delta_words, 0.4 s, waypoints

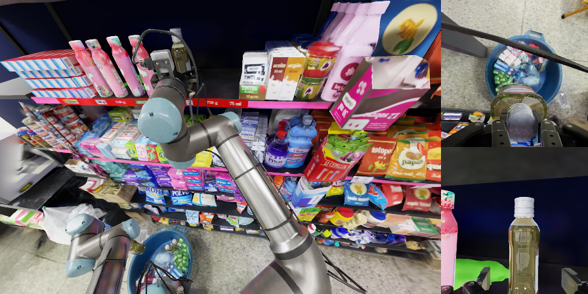R -149 150 529, -7 0 100, 100 0 7, 87. L -579 850 181, -1 100 0, -100 -1 8, 34. Camera 1773, -6 70 71, 100 8 0

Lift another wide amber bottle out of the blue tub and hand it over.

R left 16 down 6 near 10 ccw 1 open 1 L right 1 near 2 tipaway 0 close 34
